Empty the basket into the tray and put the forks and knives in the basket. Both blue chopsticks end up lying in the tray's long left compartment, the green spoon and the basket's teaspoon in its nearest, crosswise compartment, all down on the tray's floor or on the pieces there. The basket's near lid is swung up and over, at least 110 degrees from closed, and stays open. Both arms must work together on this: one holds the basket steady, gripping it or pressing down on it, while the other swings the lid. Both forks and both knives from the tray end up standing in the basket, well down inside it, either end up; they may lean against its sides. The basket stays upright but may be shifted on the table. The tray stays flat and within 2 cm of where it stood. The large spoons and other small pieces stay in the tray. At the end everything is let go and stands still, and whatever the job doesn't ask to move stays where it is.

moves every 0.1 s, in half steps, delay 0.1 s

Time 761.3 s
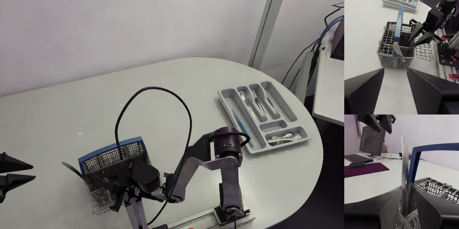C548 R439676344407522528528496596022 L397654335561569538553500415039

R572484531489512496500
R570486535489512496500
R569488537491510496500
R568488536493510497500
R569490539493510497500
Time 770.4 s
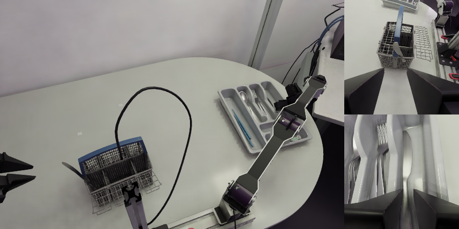C548 R617709450474588540595518524018 L397654335561569538553500415039

R499508502
R499510502
R499510502
R499512502
R501512503
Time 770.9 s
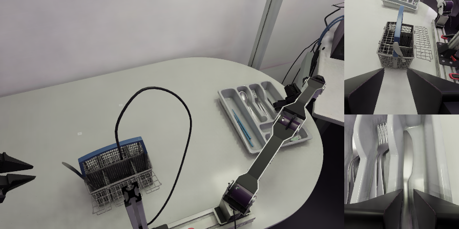C548 R616710450474588541595517524017 L397654335561569538553500415039

R500500500
hold
hold
hold
R500502500493498491500
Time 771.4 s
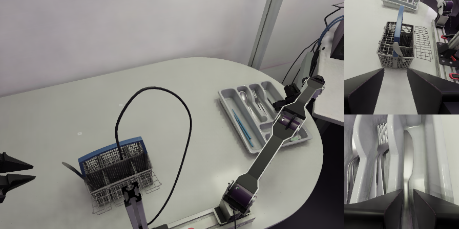C548 R616710450474587541595517524017 L397654335561569538553500415039

R502504501486498480500
R501502503486498475500
R498498506487498478500
R497498507489498479495
R497498507489498479495
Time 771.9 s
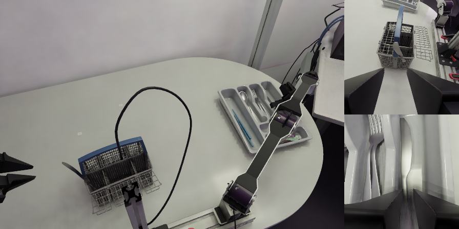C548 R617711450490595529597503523016 L397654335561569538553500415039

R498498506491498479495
R496500505490498481500
R497500503495500490488
R495500502499500497489
hold
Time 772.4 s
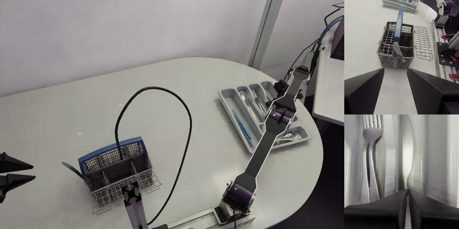C548 R617711451502597523597492524000 L397654335561569538553500415039

hold
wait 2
R499498502501498509500
R499496504501498515500
R505498504503500510514
R507498505504500501514
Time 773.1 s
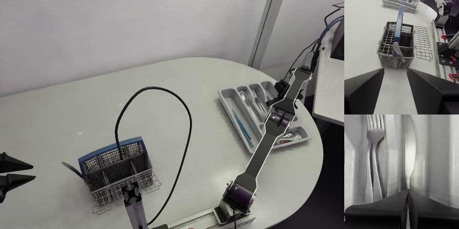C548 R617711450497597523597498524003 L397654335561569538553500415039

R499498504502498501512
R499498504
hold
hold
hold
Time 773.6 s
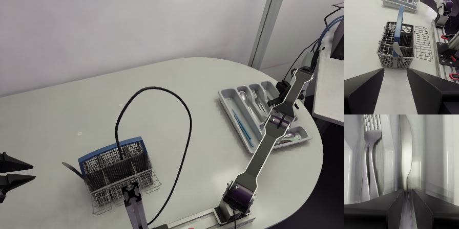C548 R617711451496597523597498524014 L397654335561569538553500415039

R498502499
R498504499
R500506500
R502508501
R502508501
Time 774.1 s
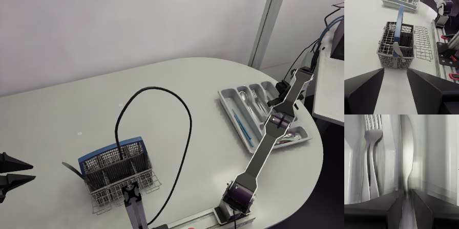C548 R617712451496597523597498524014 L397654335561569538553500415039

R502510501
R502510501
R500508500
R500508500
R500510500
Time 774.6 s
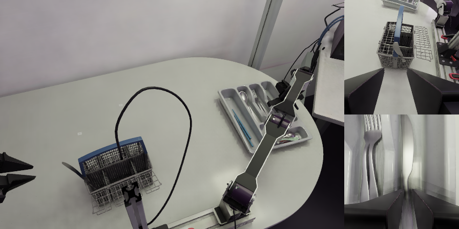C548 R617712451496597524597498524014 L397654335561569538553500415039

R501508498
R499508497
R499508497
R500500500
hold
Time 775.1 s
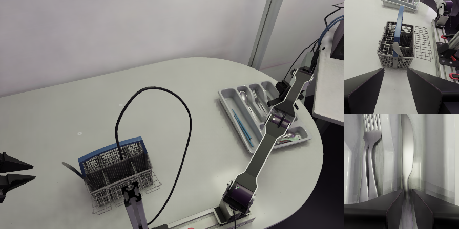C548 R617712451496597524597498525014 L397654335561569538553500415039

hold
hold
hold
hold
R503500499501500496500
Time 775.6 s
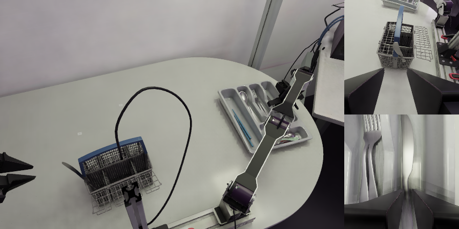C548 R617712451496597524597498525014 L397654335561569538553500415039

R506500500502500494500
R507500498501500492500
R508500497499500491500
R506498496498500493500
R503494497
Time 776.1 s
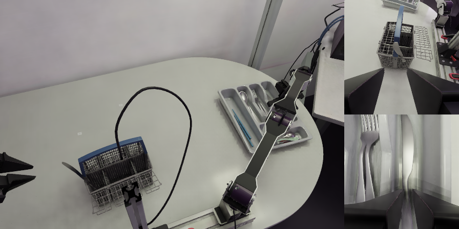C548 R618711452500597526597493525015 L397654335561569538553500415039

R501494496
R498494495
R498494495
R500494496
R501494498
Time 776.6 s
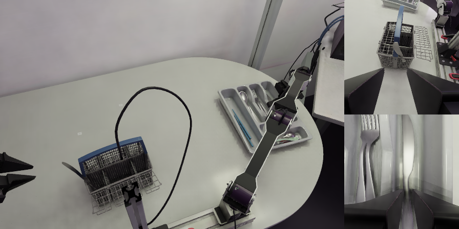C548 R618712451501597525597492525015 L397654335561569538553500415039

R502492501
R502490501
R502490501
R502490501
R502492501
R502494501
hold
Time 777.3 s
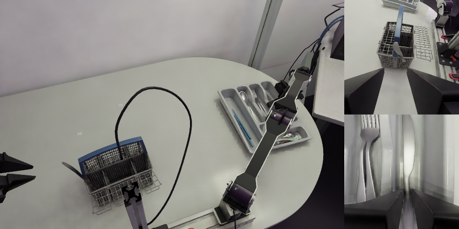C548 R618712451501597525597493525015 L397654335561569538553500415039

hold
hold
R500498500500502500505
R500500500500500500505
R500504500
R500506500
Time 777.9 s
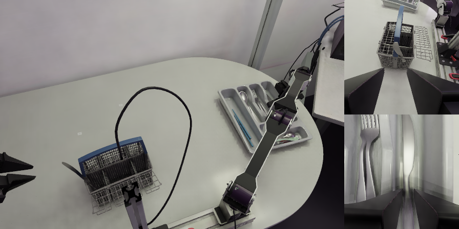C548 R618712451501597525597492525019 L397654335561569538553500415039

R500508500
R500510500
R501512503
R500512500
R498514499
R499512502
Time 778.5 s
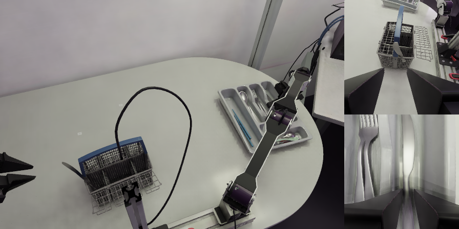C548 R618712451502597525597492525019 L397654335561569538553500415039

R500500500
hold
hold
R498504499
R498506499500500500492
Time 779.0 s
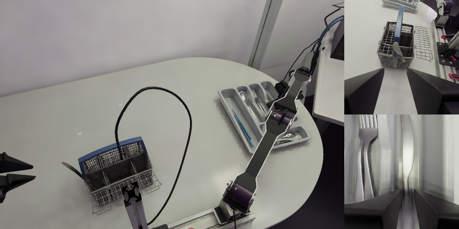C548 R618712451502597525597492525019 L397654335561569538553500415039

R500506500500500500492
R500504500500500500484
R500502500500500500488
R500504500500500500490
R500502500500500500490
